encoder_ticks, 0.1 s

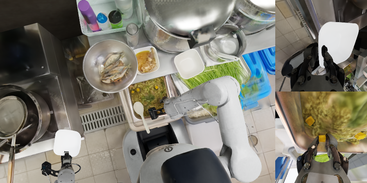R joints -164 85 116 -107 -7 12 28, 283 -103 -102, 10 5 -99, 99 8 11, 22. L joints 71 21 -6 -120 -68 -5 19, 182 536 -2, 46 16 -87, 84 -39 37, 10. Camera 344 61 1222, 5 -2 -100, -31 -95 0
184,3017,3364,831,1964,2185,2363,22,2852,2288,1982,688,1277,1987,2262,10

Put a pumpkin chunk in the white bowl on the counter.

261,2990,3377,766,1979,2168,2377,9,2852,2287,1984,689,1279,1981,2265,32
